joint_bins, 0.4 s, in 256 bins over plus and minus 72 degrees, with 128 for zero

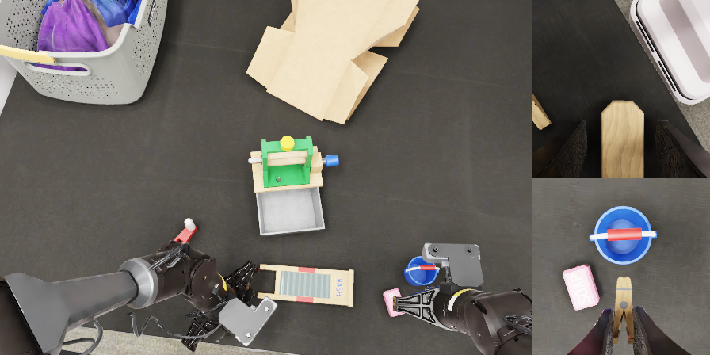R joints 17 70 -31 -6 45 15, 202 -266 96, 20 1 -98, 6 -100 1, 11. L joints -45 104 -45 -32 35 102, 146 48 23, -17 -26 -95, -85 53 0, 45. Camera 85 -12 854, 36 4 -93, 12 -99 0

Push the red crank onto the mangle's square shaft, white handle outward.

121 144 127 130 112 114 0 137 121 123 133 142 96 194
